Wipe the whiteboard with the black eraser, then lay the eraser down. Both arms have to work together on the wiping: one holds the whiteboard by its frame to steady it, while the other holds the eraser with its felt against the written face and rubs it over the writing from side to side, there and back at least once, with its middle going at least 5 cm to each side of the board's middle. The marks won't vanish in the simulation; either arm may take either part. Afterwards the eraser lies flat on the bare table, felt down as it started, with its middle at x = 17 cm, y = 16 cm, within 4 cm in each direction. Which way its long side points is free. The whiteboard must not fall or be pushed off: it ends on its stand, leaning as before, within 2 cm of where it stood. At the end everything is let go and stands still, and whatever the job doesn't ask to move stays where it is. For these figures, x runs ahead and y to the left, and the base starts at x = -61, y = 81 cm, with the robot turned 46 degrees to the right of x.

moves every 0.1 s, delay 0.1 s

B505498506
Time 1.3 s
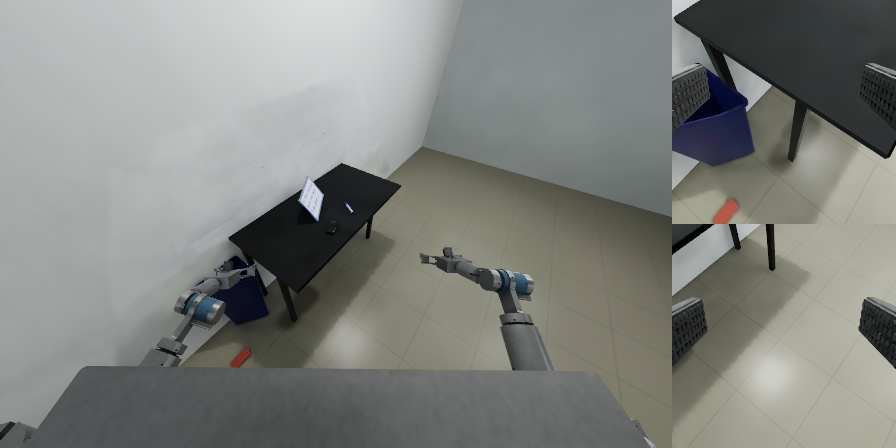C544 R599687396501567575600498500093e602639252 L398695385500564577600499501092e393641238 E500545

R501498501 L500498501 B509496509
R501498501 L500498500 B514494512
B517493513
B518492514
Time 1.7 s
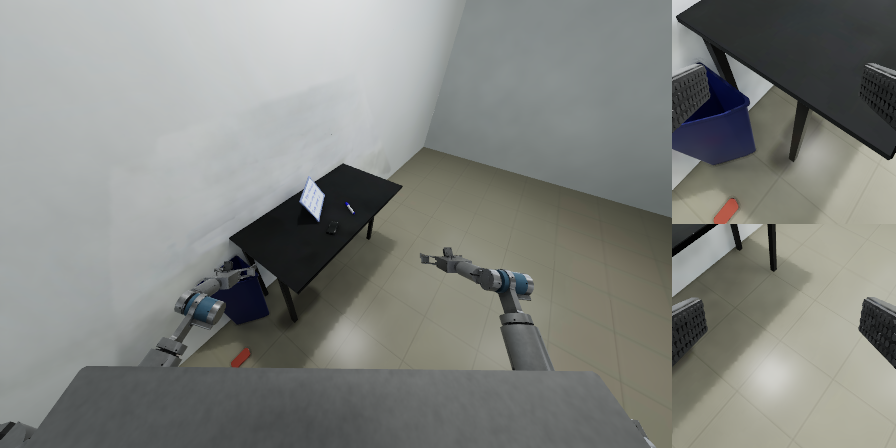C544 R599687396501567575600498500093e602639252 L398695385500564577600499501092e393641238 E500545

B518492514
B518492514
B518491514
B518491514
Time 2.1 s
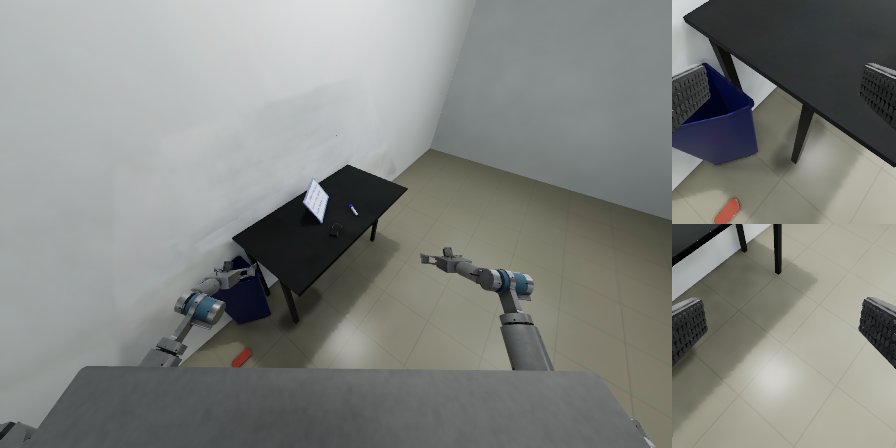C544 R599687396501567575600498500093e602639252 L398695385500564577600499501092e393641238 E500545

B518491514
B517492514
B517492514
B517492514
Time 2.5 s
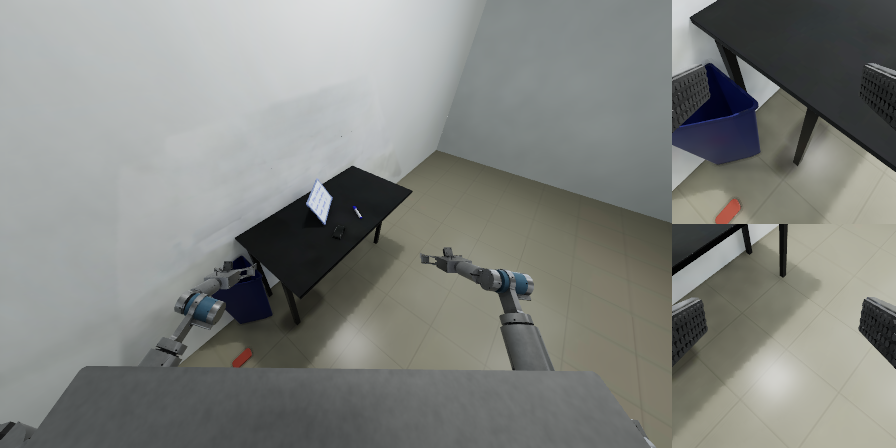C544 R599687396501567575600498500093e602639252 L398695385500564577600499501092e393641238 E500545

B518492514
B518491514
B518491514
B518491514
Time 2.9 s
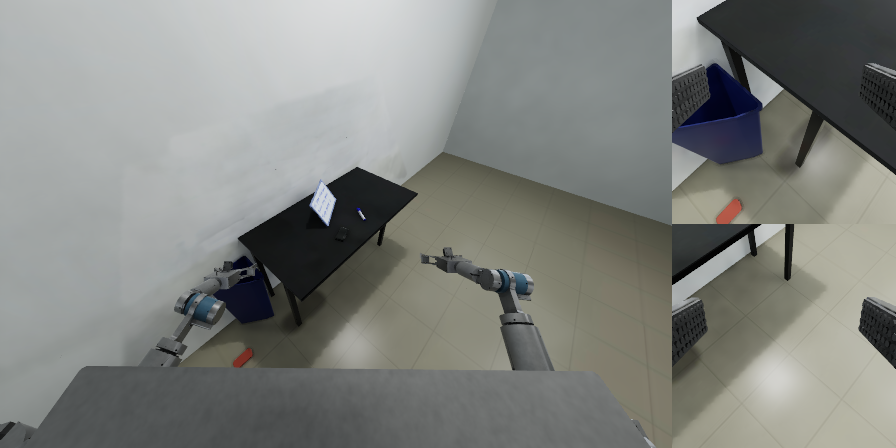C544 R599687396501567575600498500093e602639252 L398695385500564577600499501092e393641238 E500545

B518491514
B518492514
B518492514
B517492515
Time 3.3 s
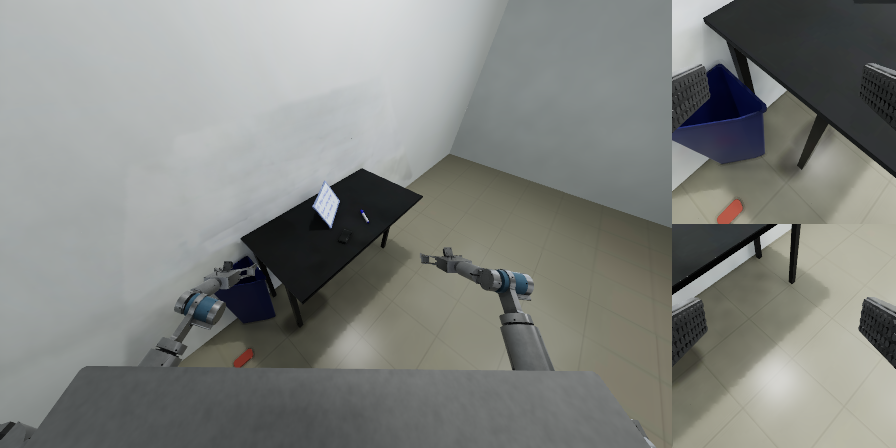C544 R599687396501567575600498500093e602639252 L398695385500564577600499501092e393641238 E500545

B517492515
B517491514
B518491514
B518491514
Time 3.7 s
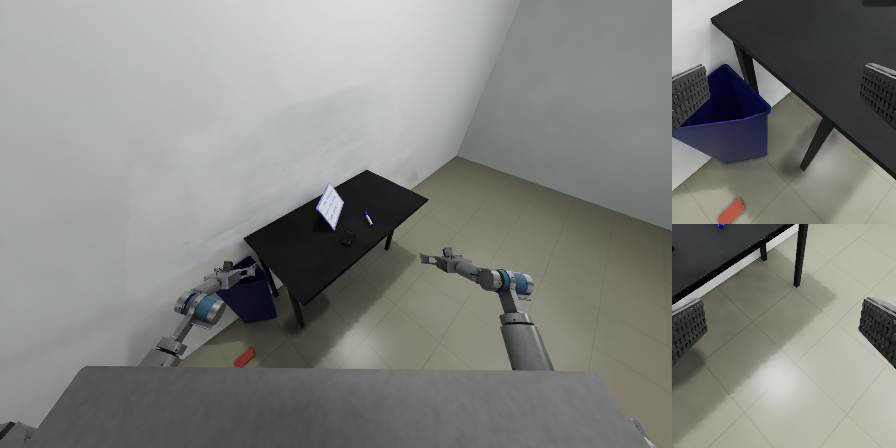C544 R599687396501567575600498500093e602639252 L398695385500564577600499501092e393641238 E500545

B518491514
B518492514
B517492514
B517492514
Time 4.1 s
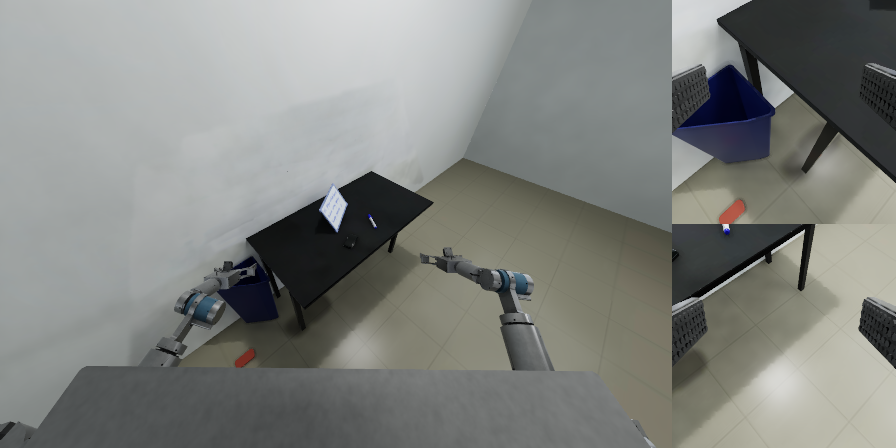C544 R599687396501567575600498500093e602639252 L398695385500564577600499501092e393641238 E500545

B517491515
B518491515
B518491515
B518491514
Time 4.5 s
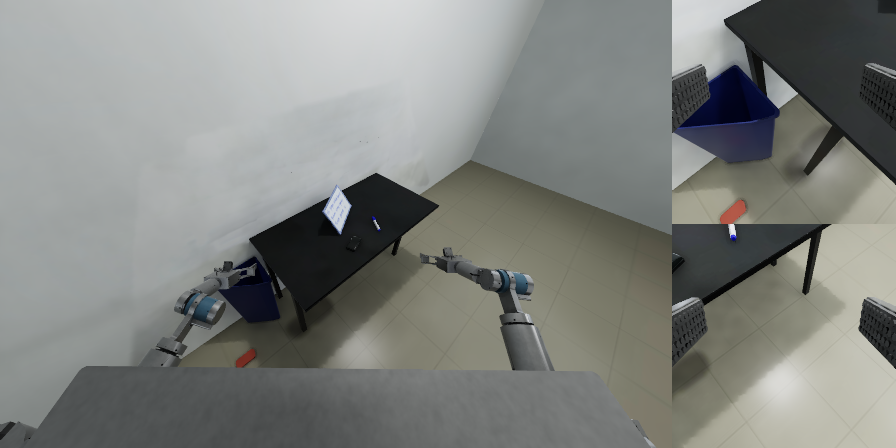C544 R599687396501567575600498500093e602639252 L398695385500564577600499501092e393641238 E500545

B518492514
B517492514
B517492514
B517491514
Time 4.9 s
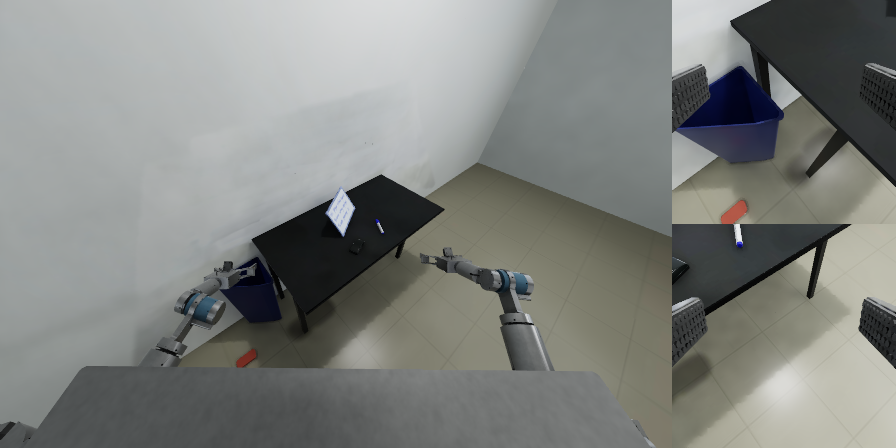C544 R599687396501567575600498500093e602639252 L398695385500564577600499501092e393641238 E500545

B517491514
B518491514
B518491514
B518491514
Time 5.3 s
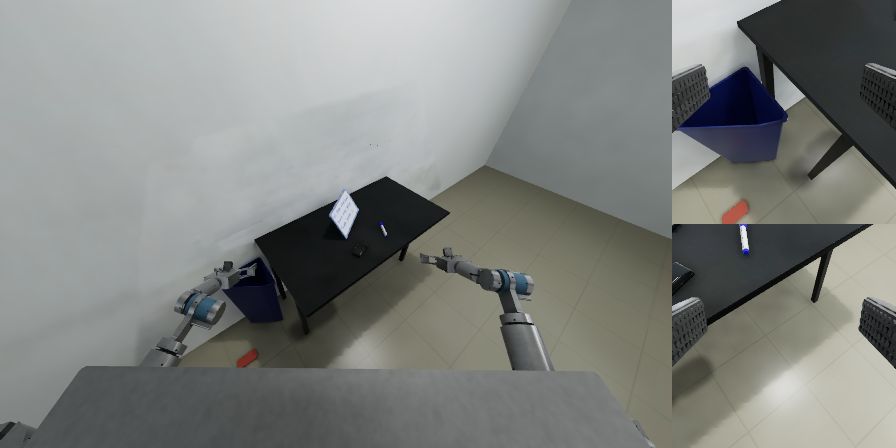C544 R599687396501567575600498500093e602639252 L398695385500564577600499501092e393641238 E500545

B518491514
B517492514
B517492515
B517492515
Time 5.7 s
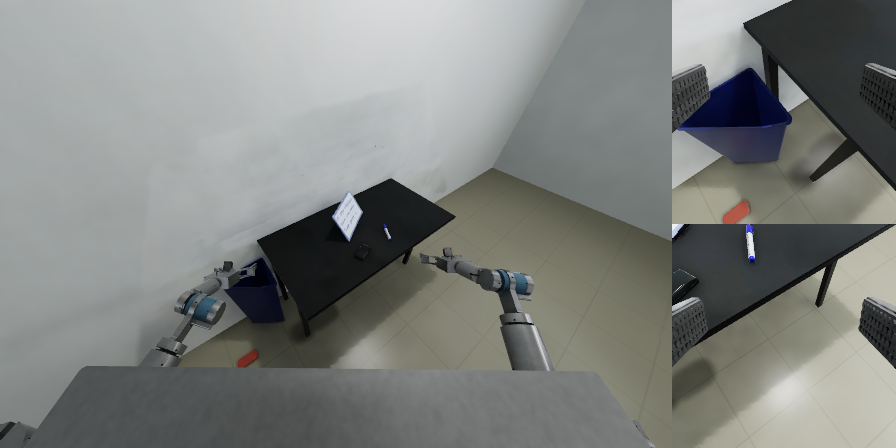C544 R599687396501567575600498500093e602639252 L398695385500564577600499501092e393641238 E500545

B517491514
B517491514
B517491514
B518491514
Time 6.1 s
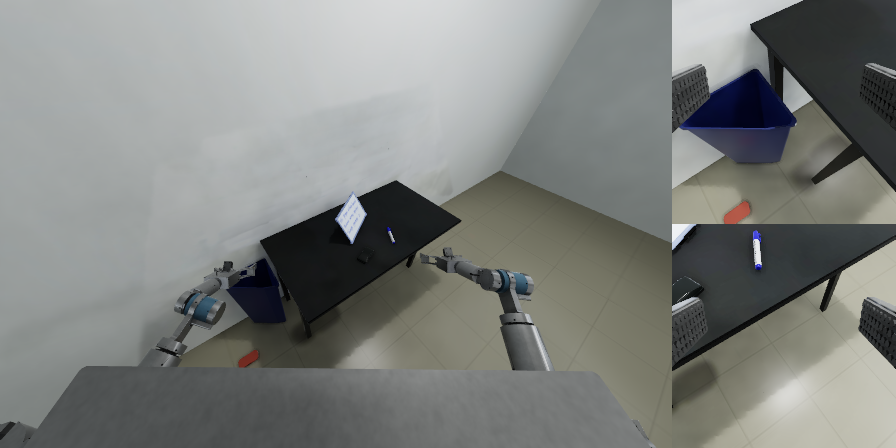C544 R599687396501567575600498500093e602639252 L398695385500564577600499501092e393641238 E500545

B518491514
B518491514
B517491514
B517492515
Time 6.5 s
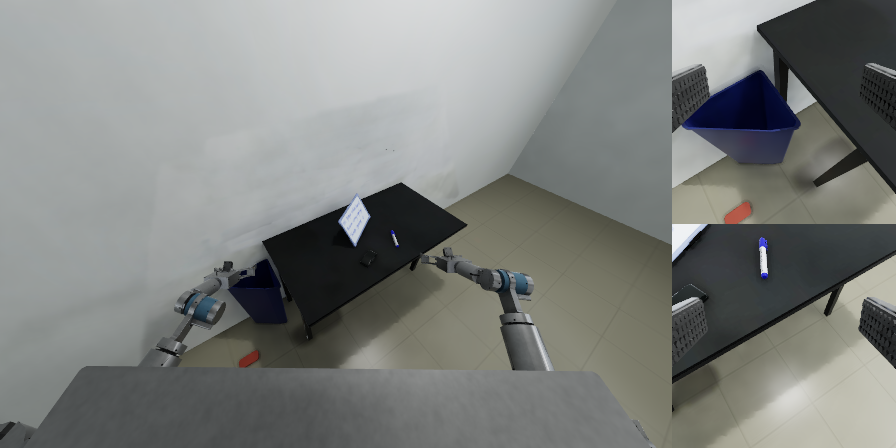C544 R599687396501567575600498500093e602639252 L398695385500564577600499501092e393641238 E500545

B517492514
B517492514
B518491514
B517491514
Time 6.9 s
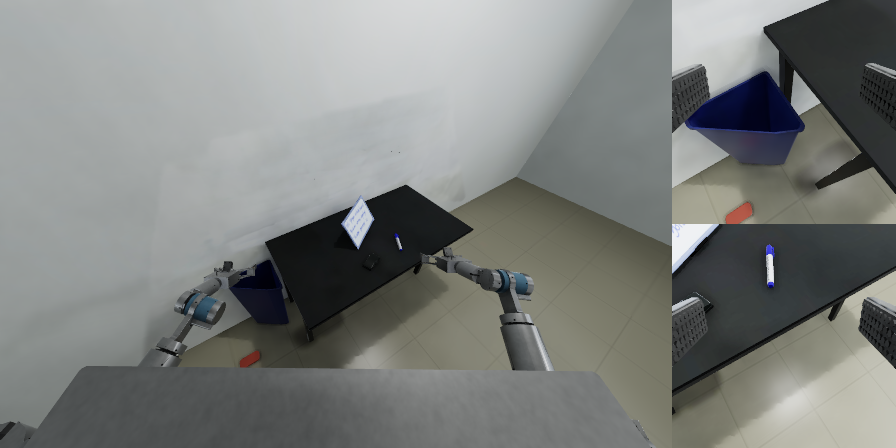C544 R599687396501567575600498500093e602639252 L398695385500564577600499501092e393641238 E500545

B518491515
B517491515
B517491514
B517491514
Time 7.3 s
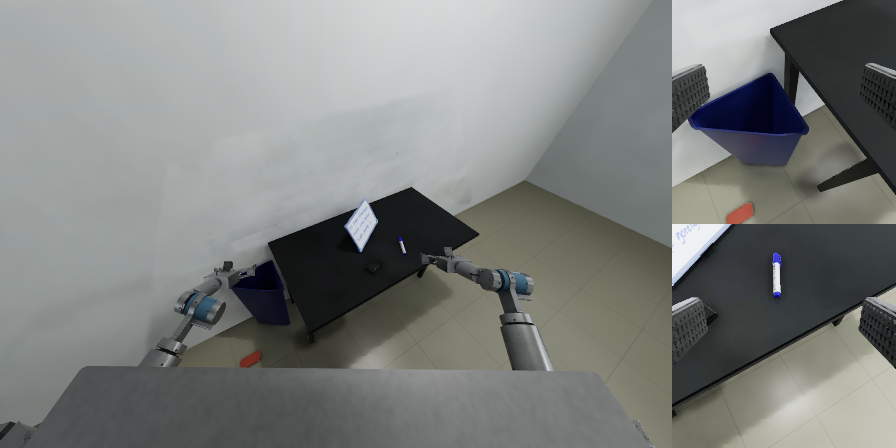C544 R599687396501567575600498500093e602639252 L398695385500564577600499501092e393641238 E500545

B517491514
B517491514
B518491515
B518492514
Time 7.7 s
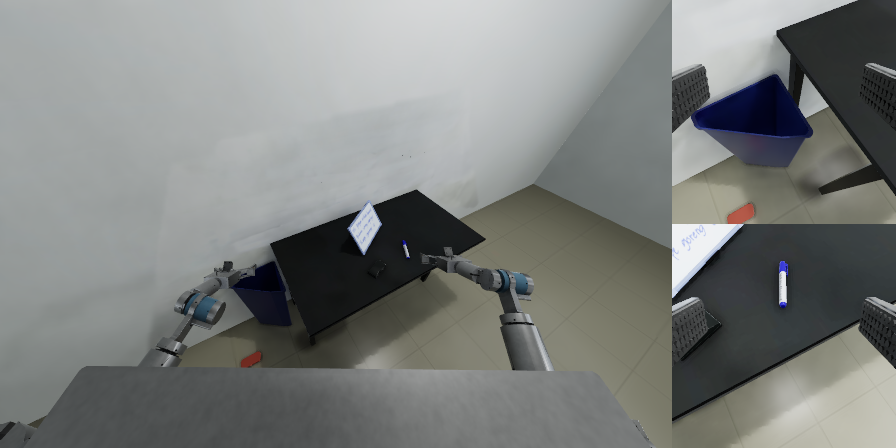C544 R599687396501567575600498500093e602639252 L398695385500564577600499501092e393641238 E500545

B518492514
B517492514
B517492514
B517492515
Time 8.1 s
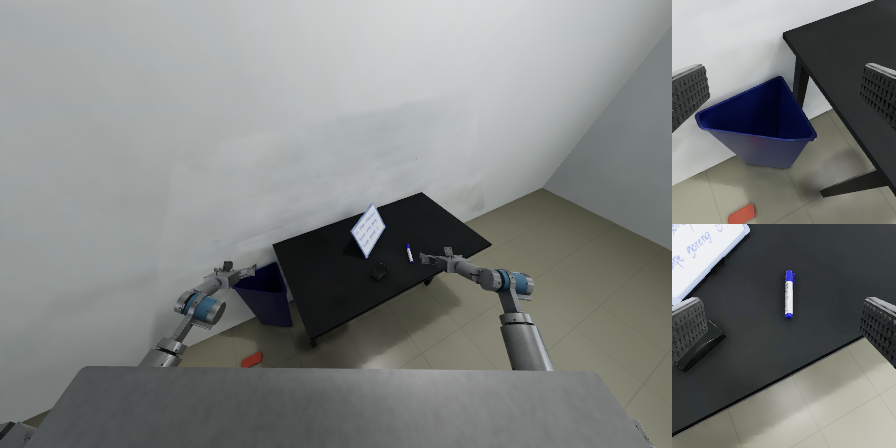C544 R599687396501567575600498500093e602639252 L398695385500564577600499501092e393641238 E500545

B518492515
B518492514
B518492514
B518492514
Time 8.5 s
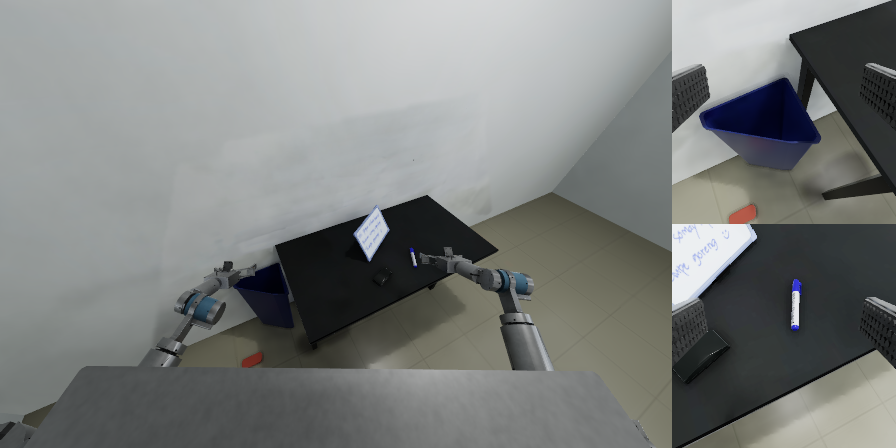C544 R599687396501567575600498500093e602639252 L398695385500564577600499501092e393641238 E500545

B518493514
B518493515
B518493515
B518493514
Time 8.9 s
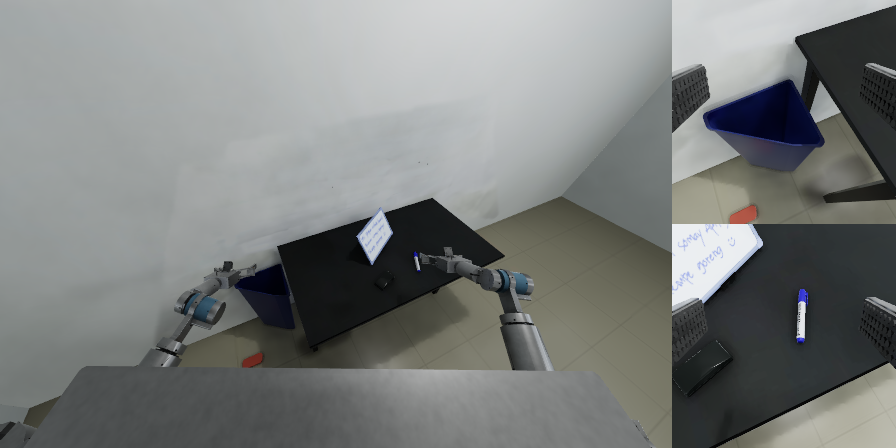C544 R599687396501567575600498500093e602639252 L398695385500564577600499501092e393641238 E500545

B518493514
B518493514
B518494514
B518494514
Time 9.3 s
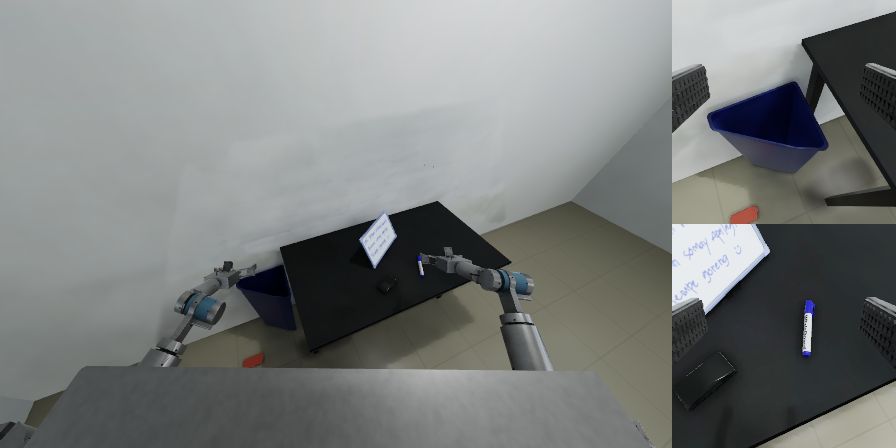C544 R599687396501567575600498500093e602639252 L398695385500564577600499501092e393641238 E500545

B518494514
B518493514
B518493514
B518493515
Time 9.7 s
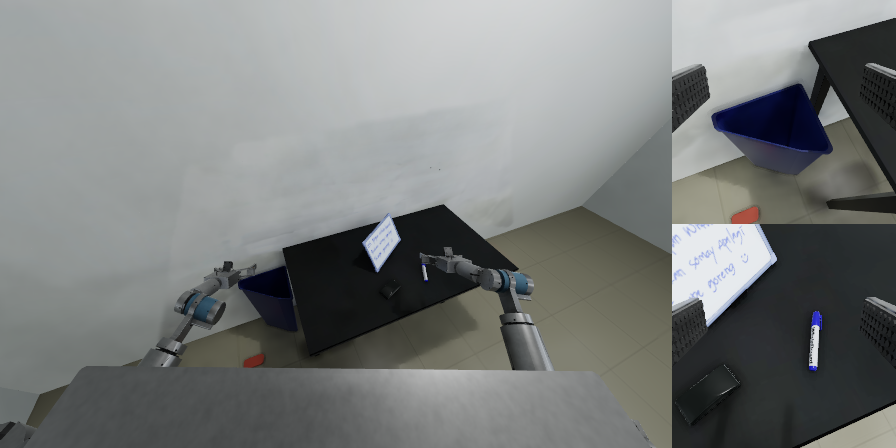C544 R599687396501567575600498500093e602639252 L398695385500564577600499501092e393641238 E500545

B519493515
B519493514
B519493514
B518493514
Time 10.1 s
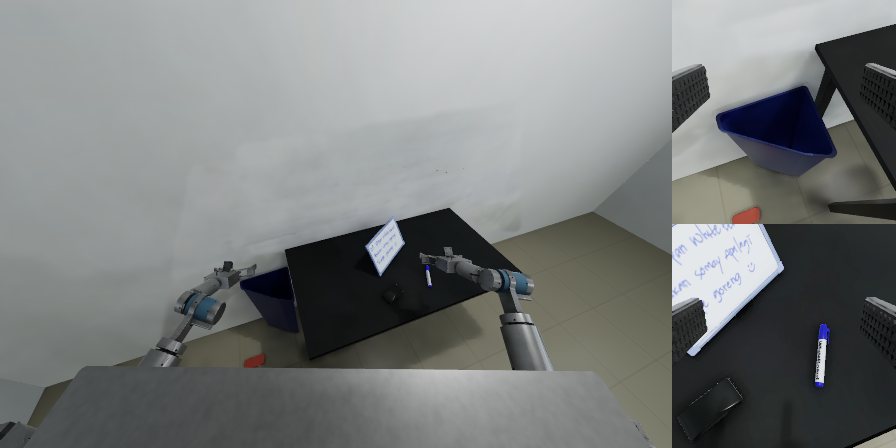C544 R599687396501567575600498500093e602639252 L398695385500564577600499501092e393641238 E500545

B518493514
B518493514
B518493514
B518493514
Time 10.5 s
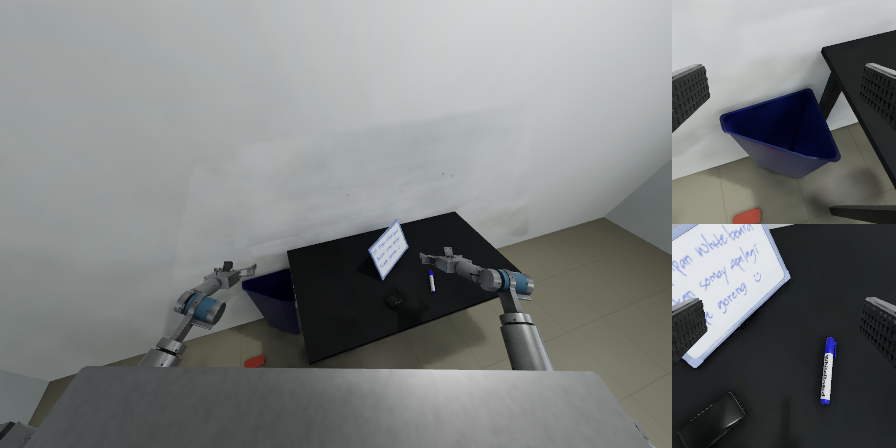C544 R599687396501567575600498500093e602639252 L398695385500564577600499501092e393641238 E500545

B518493515
B518493515
B518493514
B519493514
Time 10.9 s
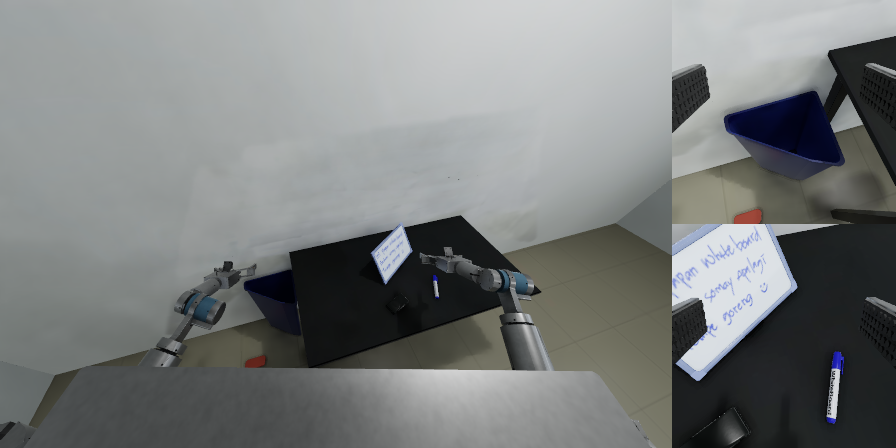C544 R599687396501567575600498500093e602639252 L398695385500564577600499501092e393641238 E500545

B519493514
B519493514
B518493514
B518493514
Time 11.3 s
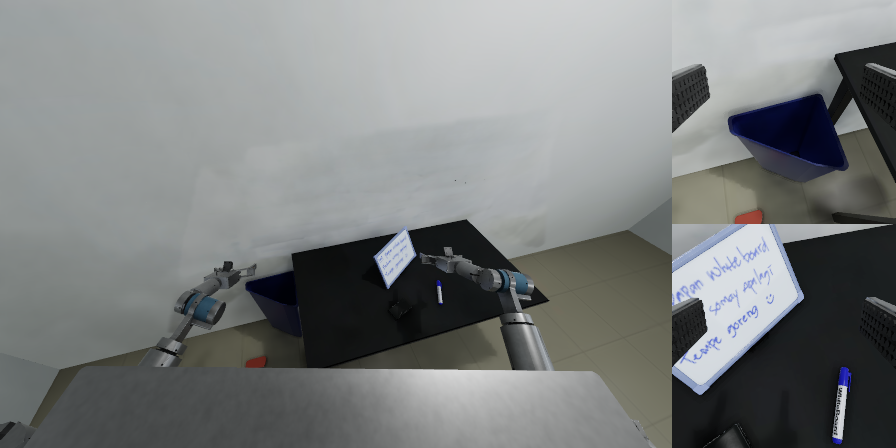C544 R599687396501567575600498500093e602639252 L398695385500564577600499501092e393641238 E500545

B518493514
B518493515
B518493514
B518493514
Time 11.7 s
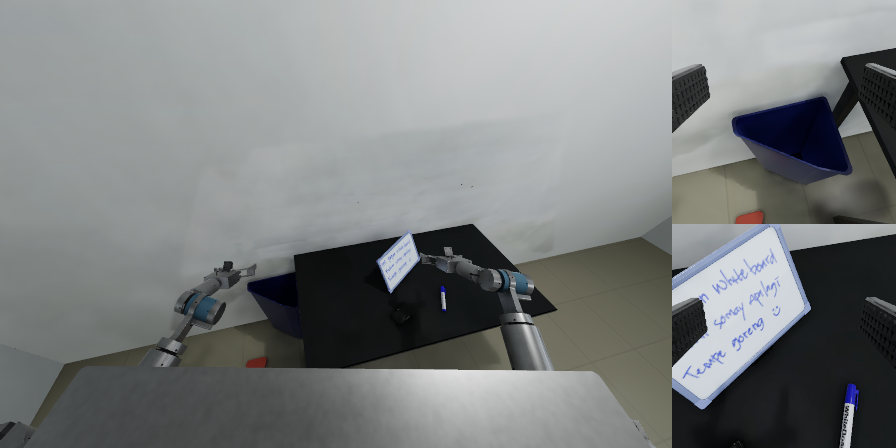C544 R599687396501567575600498500093e602639252 L398695385500564577600499501092e393641238 E500545

B518493515
B518493514
B519493514
B519493514
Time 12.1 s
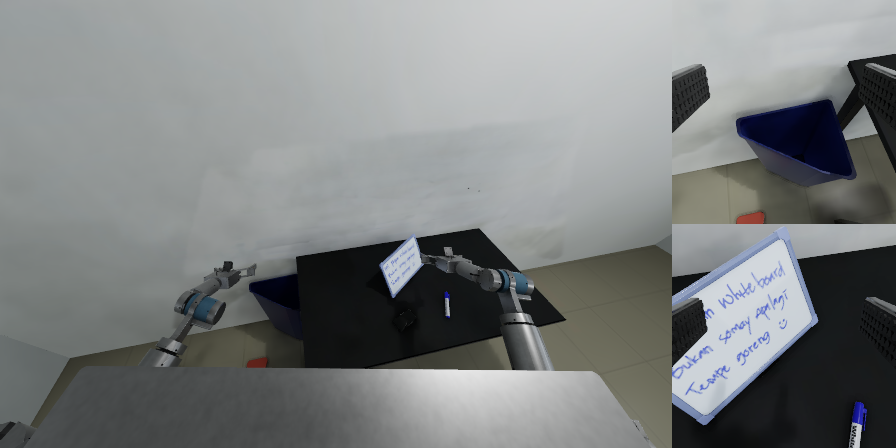C544 R599687396501567575600498500093e602639252 L398695385500564577600499501092e393641238 E500545

B519493514
B518493515
B518493515
B518493515
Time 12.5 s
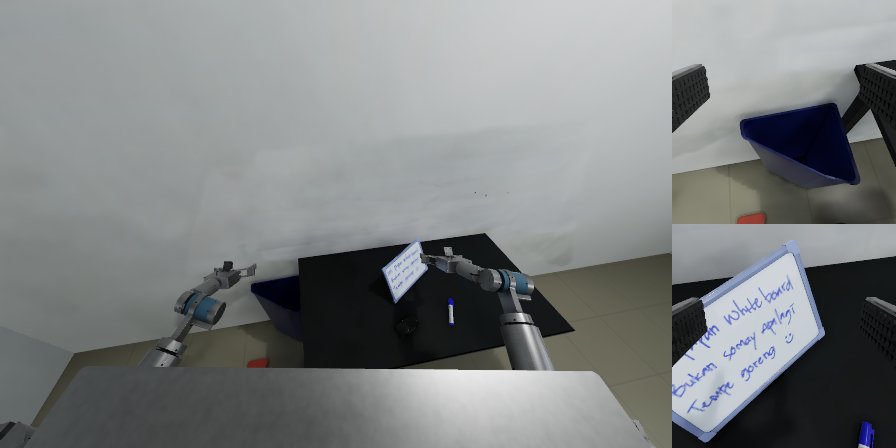C544 R599687396501567575600498500093e602639252 L398695385500564577600499501092e393641238 E500545

B518493514
B514495510
B509497506
B505499503
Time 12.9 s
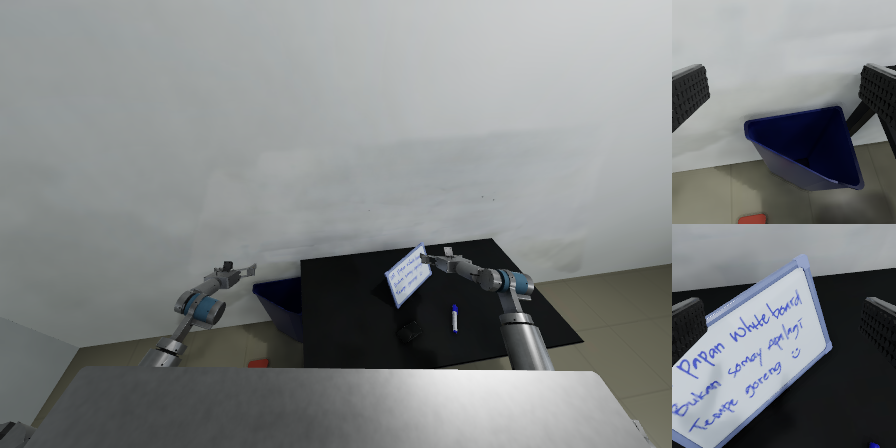C544 R599687396501567575600498500093e602639252 L398695385500564577600499501092e393641238 E500545

hold
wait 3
B500495500
B499490500
B498485500
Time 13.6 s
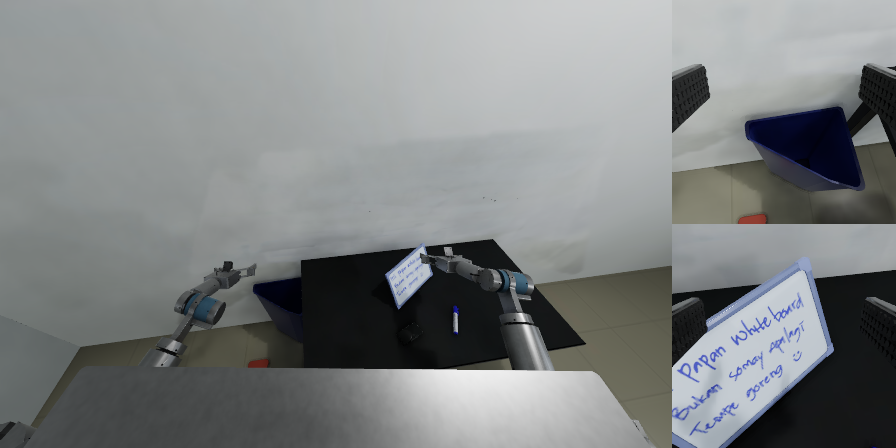C544 R599687396501567575600498500093e603639252 L398695385500564577600499501092e393641238 E500545

B496482500
B496481500
B495481500
B495481500
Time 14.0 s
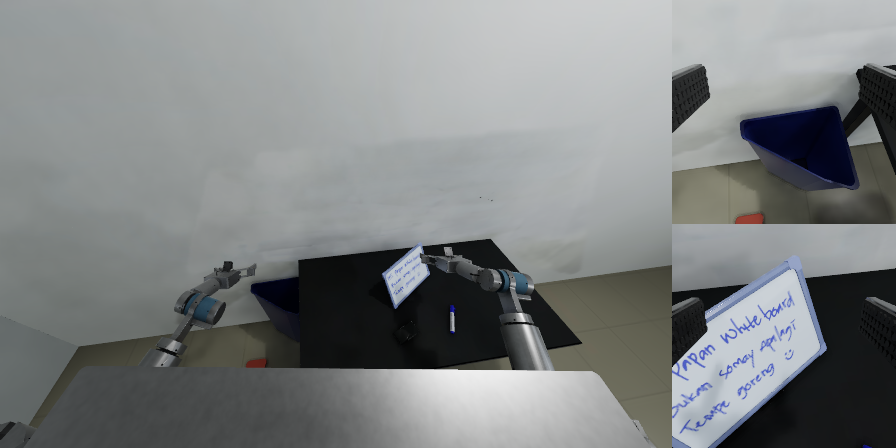C544 R599687396501567575600498500093e602639252 L398695385500564577600499501092e393641238 E500545

B495481500
B495481500
B495481500
B495481500
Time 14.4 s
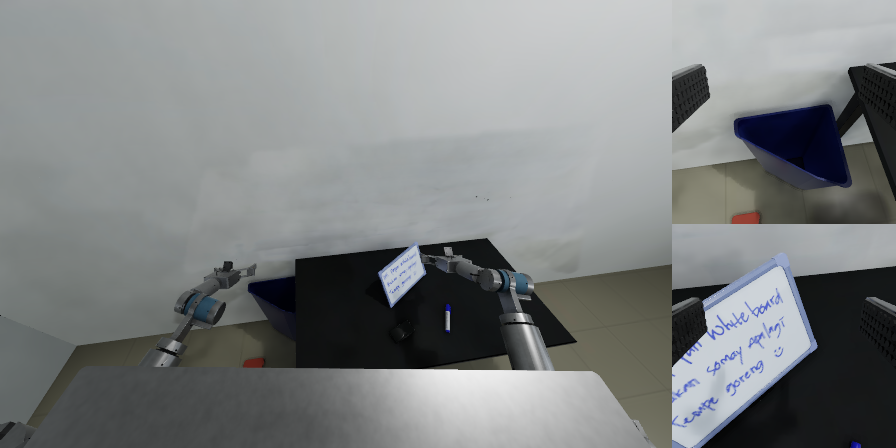C544 R599687396501567575600498500093e602639252 L398695385500564577600499501092e393641238 E500545

B495480500
B496480500
B496480500
B496481500
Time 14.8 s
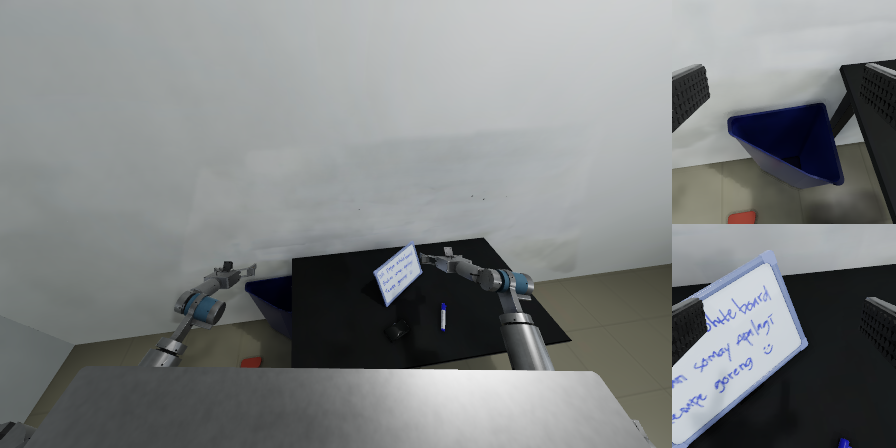C544 R599687396501567575600498500093e602639252 L398695385500564577600499501092e393641238 E500545

B495481500
B495481500
B495481500
B495481500
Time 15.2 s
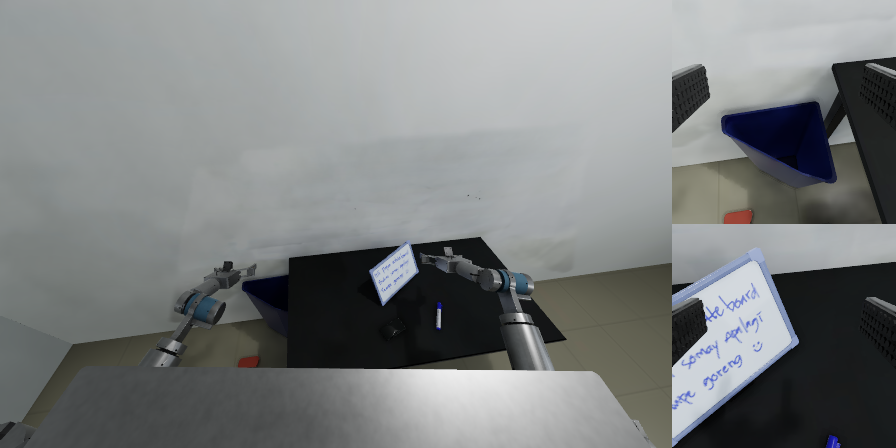C544 R599687396501567575600498500093e602639252 L398695385500564577600499501092e393641238 E500545

B495481500
B495481500
B495481500
B495481500
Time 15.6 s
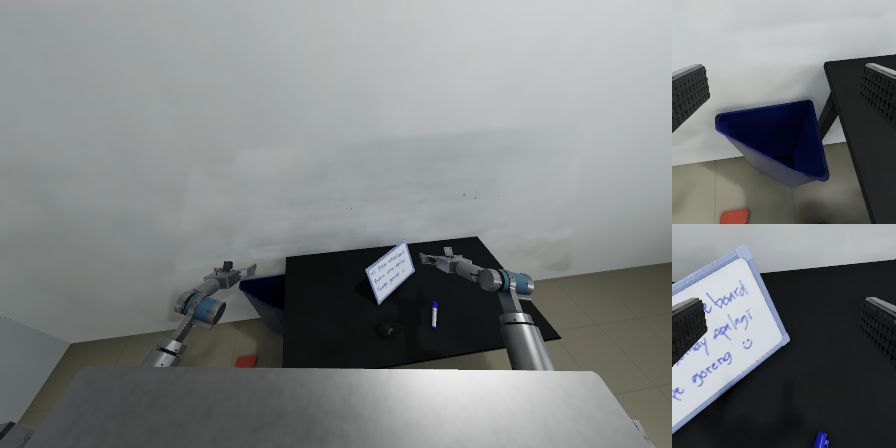C544 R599687396501567575600498500093e602639252 L398695385500564577600499501092e393641238 E500545

B495481500
B495481500
B496481500
B496481500
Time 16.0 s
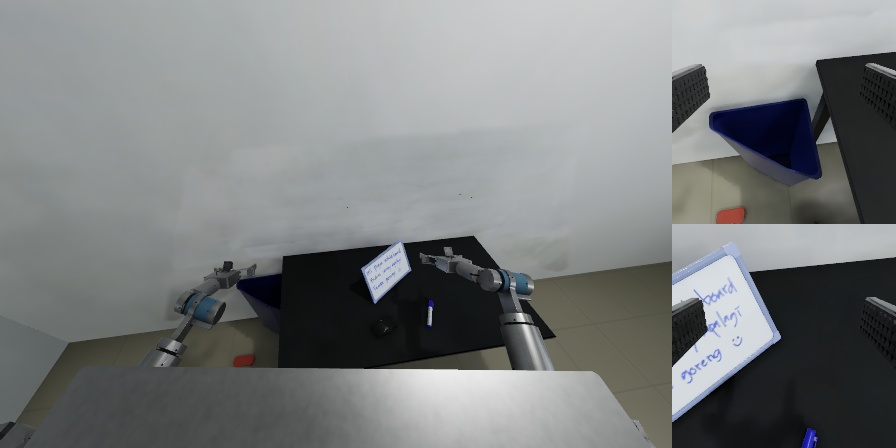C544 R599687396501567575600498500093e602639252 L398695385500564577600499501092e393641238 E500545

B496481500
B495480500
B495480500
B495480500
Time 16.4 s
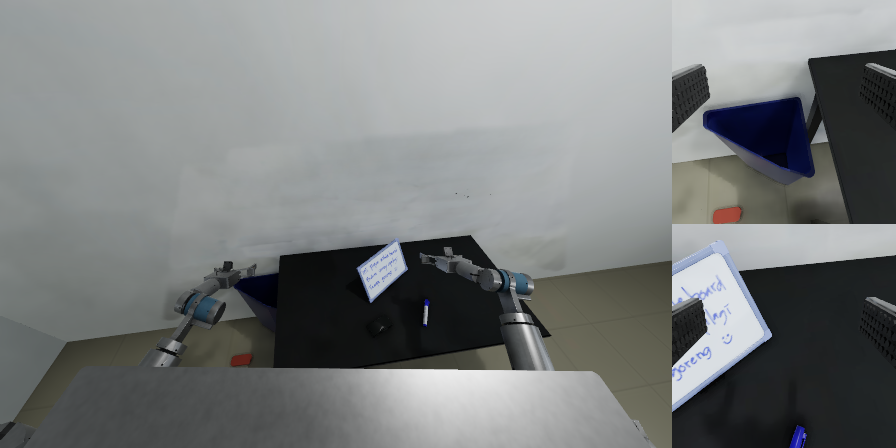C544 R599687396501567575600498500093e602639252 L398695385500564577600499501092e393641238 E500545

B495481500
B496486500
B498491500
B499495500
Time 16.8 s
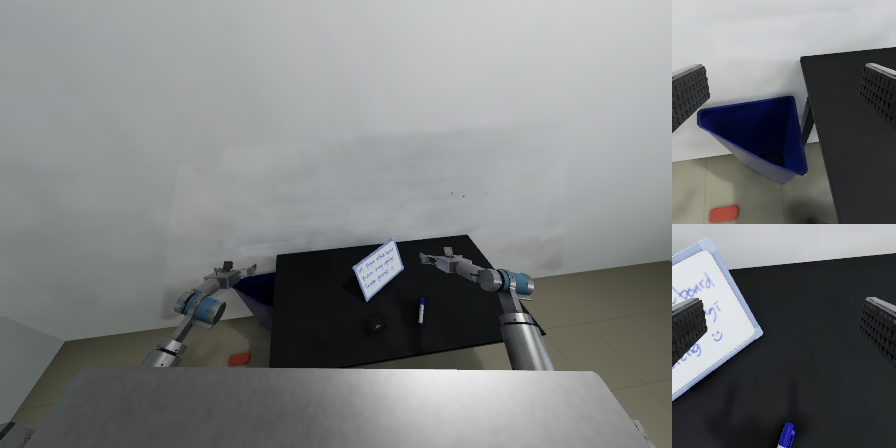C544 R599687396501567575600498500093e602639252 L398695385500564577600499501092e393641238 E500545

hold
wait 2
L507502503500501499500e501500504
L528508509498504498500e506500513
L556514516496509496500e512499526
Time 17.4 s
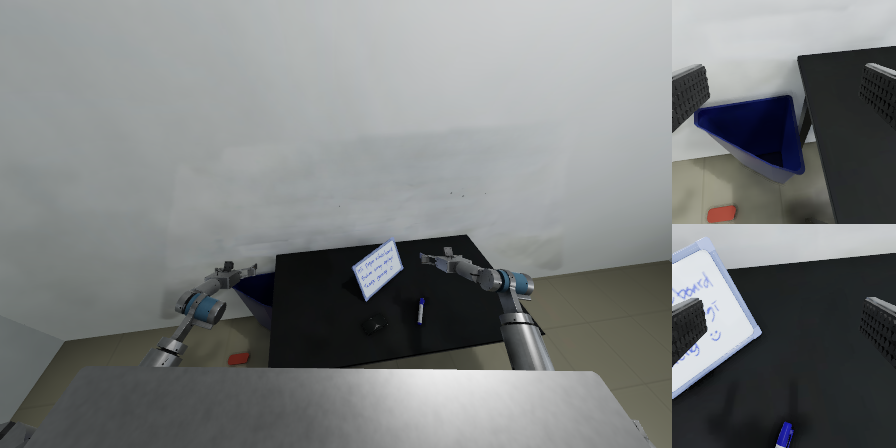C544 R599687396501567575600498500093e602639252 L401696386501565576600498500092e394641240 E500545

L583515521496513494500e516498536
L603512522495516494500e520494545
L616507520495519495500e524489552
L623500516496522496500e527483556
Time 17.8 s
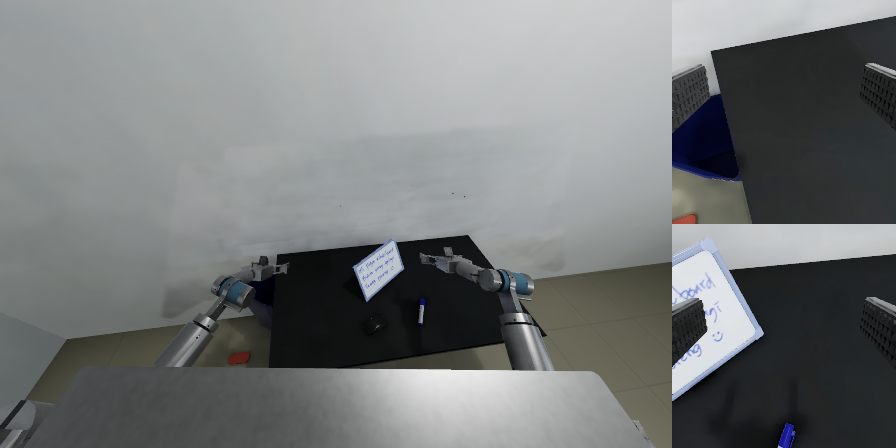C544 R599687396501567574600498500093e602639252 L439702394522569569597489479092e401639256 E500545

L622494509496523499500e529477558
L612489504497523501500e530470558
L597485500498522504500e530465554
L579485497499520506500e529462548
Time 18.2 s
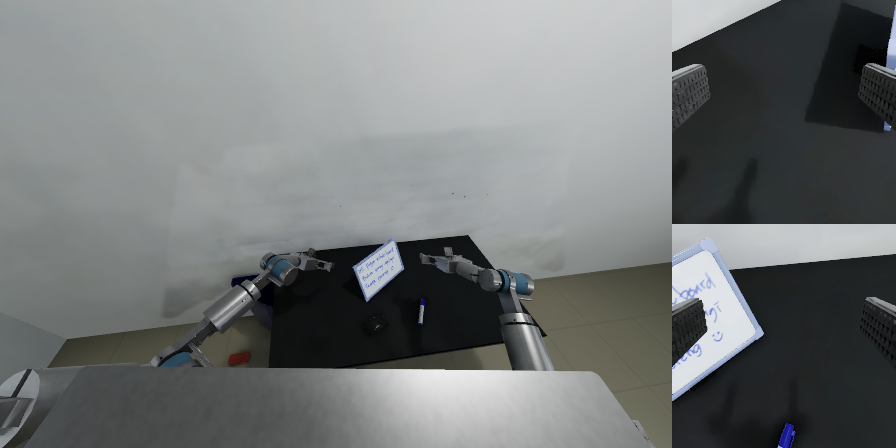C544 R599687396501567574600498500093e602639252 L489701397544573552584487448092e413629280 E500545

L561485497501518508500e526461541
L543486498501514508500e523463533
L527488501501511507500e519467525
L516490502501508506500e514475518
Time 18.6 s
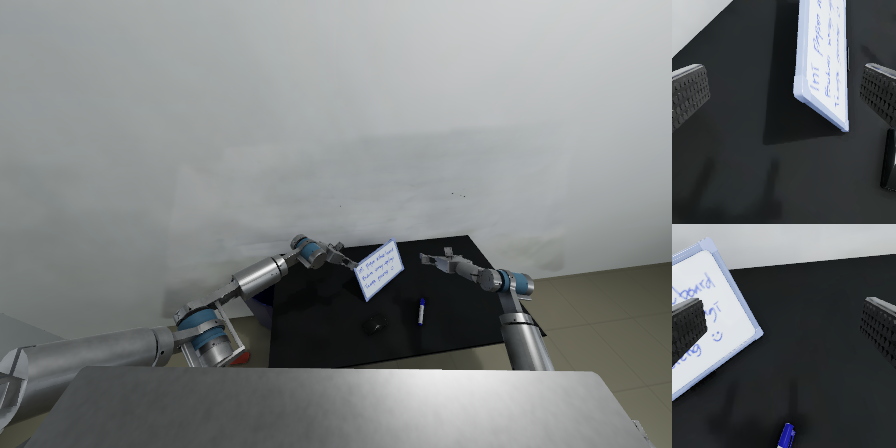C544 R599687396501567574600498500093e602639252 L513696395547578541570496428092e423614296 E500545

L508493502501504504500e508485510
L502497502e503495503
hold
hold
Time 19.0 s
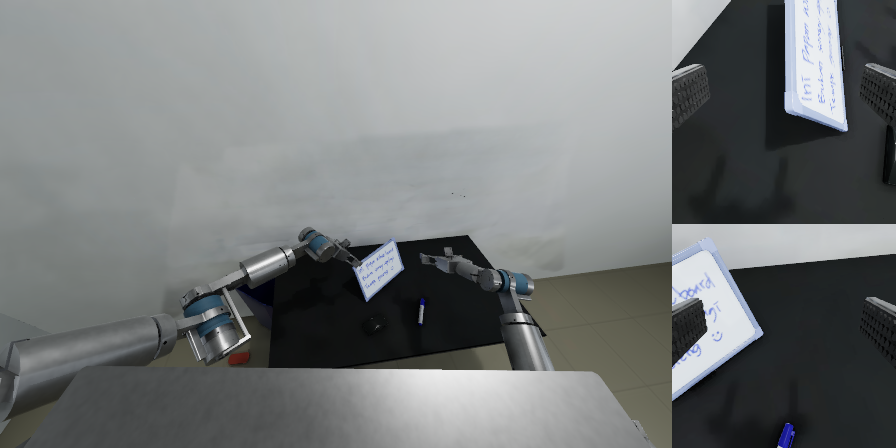C544 R599687396501567574600498500093e602639252 L516694396545580539566500424092e427608301 E500545

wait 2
R498502500e499500500
R495506499498498498500e498500502
R491511498497495496500e497499504
R486516497496492495500e495499505
R482521495494490494500e493499508
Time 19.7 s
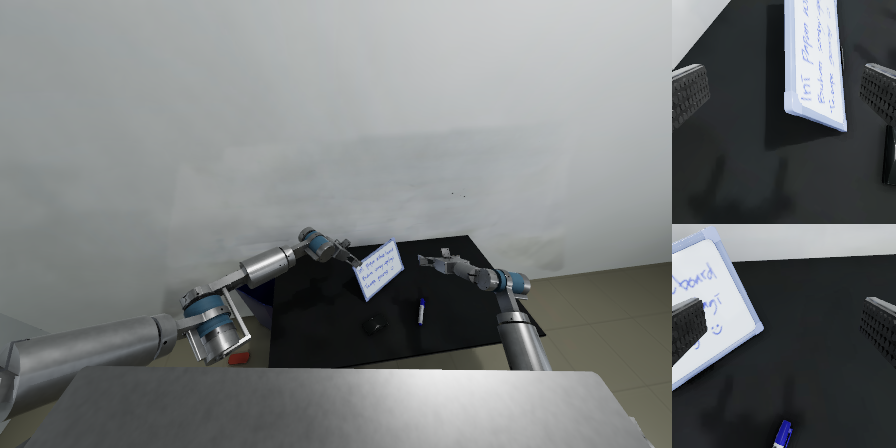C544 R597690396500569573600494506093e601639253 L516694396545580539566500425092e427608301 E500545

R478524494493488493500e492498510
R474528492492485492500e491498512
R470530490491483492500e489498513
R467530488491482491500e488497514
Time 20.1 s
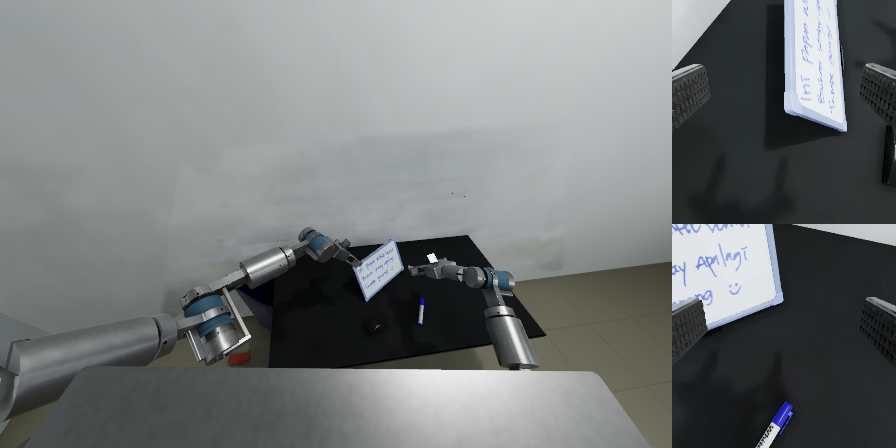C544 R587702393495577564595484528093e598638258 L516694396545580539566500425092e427608301 E500545

R465530485491479491500e488497514
R463531483491477491500e487496514
R462529481491476491500e487495515
R461528477491474491500e486495515
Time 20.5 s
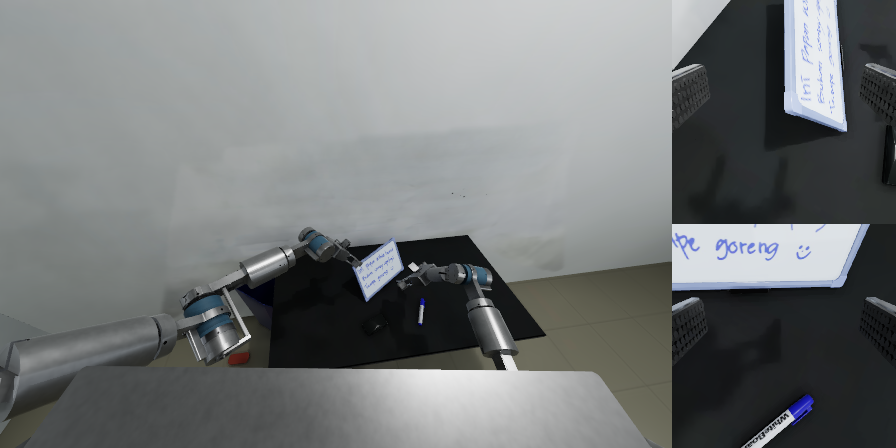C544 R571716386488586549577477560093e592637264 L516694396545580539566500425092e427608301 E500545

R462526475492473492500e486494515
R463524474492472492500e486494515
R465521472492472493500e486492516
R467518471492472494500e486492515
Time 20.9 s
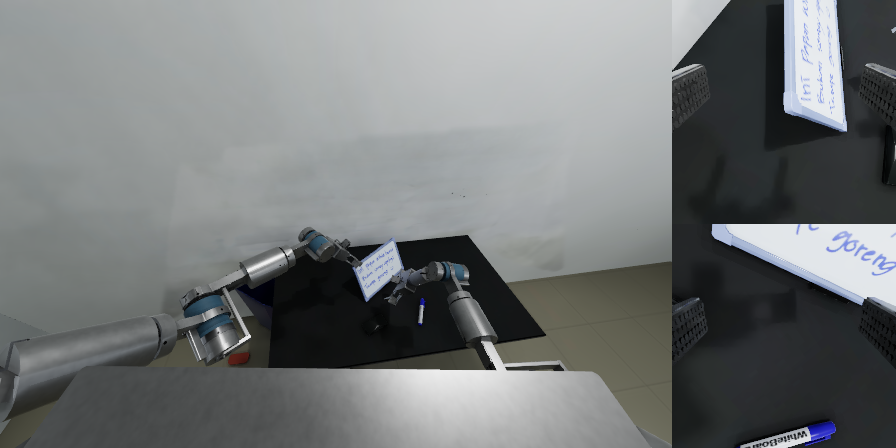C544 R555727374482593531541478589093e586634270 L516694396545580539566500425092e427608301 E500545

R471516471493472494500e486492514
R474513471494473495500e487492513
R477511471493474496500e488492512
R480509473494476497500e488491512
